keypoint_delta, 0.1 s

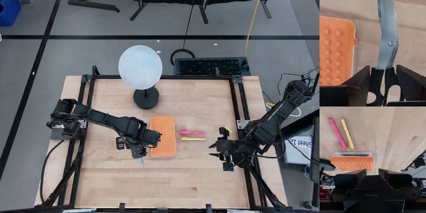R 226 874 179, -69 73 3, -1 3 -100, 25. L -106 916 224, 2 100 1, -98 2 -18, 33. Camera 1033, -1 91 41, 100 1 0

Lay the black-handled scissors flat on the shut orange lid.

R500500500500500505500501496 L556492534537500509474501493
